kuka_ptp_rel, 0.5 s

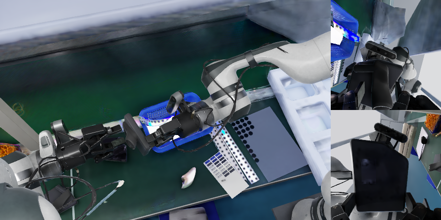R joints -39 58 68 -134 74 134 -77, 341 112 248, -24 97 10, 12 13 -98, 85. L joints -67 5 81 -156 -85 86 51, 380 175 275, 15 -99 -5, 27 -1 96, 56. Camera 37 141 1045, 44 -13 -89, -29 -96 0

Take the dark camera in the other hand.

R: GRIP(45.3)
L: PTP_REL {A1 3.73, A2 -2.10, A3 -6.26, A4 -0.26, A5 -1.52, A6 2.94, A7 -0.11}
